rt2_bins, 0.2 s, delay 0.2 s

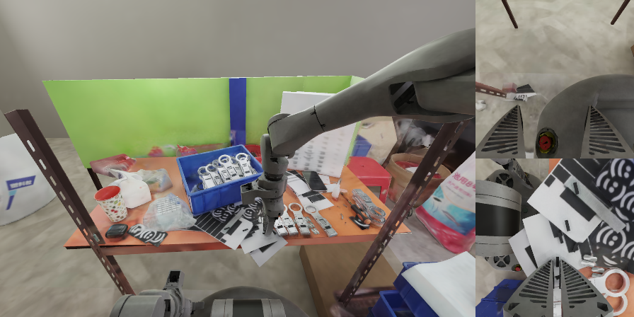R 341 -74 19, 0 1 -100, 100 9 0, 11. L 215 224 -228, 41 0 -91, 0 -100 0, 119. Base. Camera -121 24 587, 86 1 -50, 0 -100 -1

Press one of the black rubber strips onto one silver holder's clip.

0 128 128 126 128 128 128 229 128 128 128 128 128 128 3 128 128 128
